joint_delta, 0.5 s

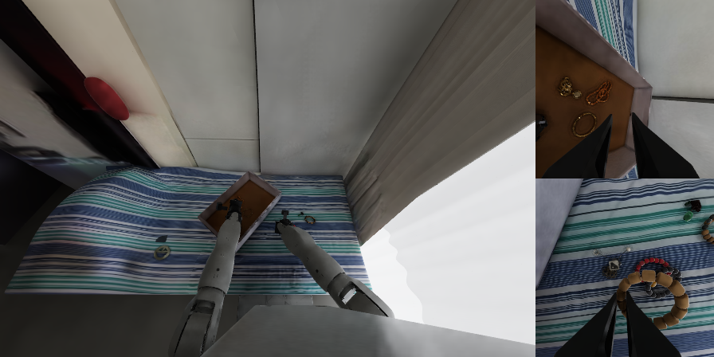R joints -10 -6 38 60 -57 -34 -42, 493 -42 63, 28 -4 -96, -12 -99 0, 13. L joints 1 5 -5 -69 81 -7 -18, 624 258 169, 80 15 -58, 60 -23 76, 29. Torso joints -194. Base. Camera 159 58 1052, 59 0 -81, 0 -100 0

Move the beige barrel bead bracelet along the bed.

R550498495557482494496493 L500500500500500500500501
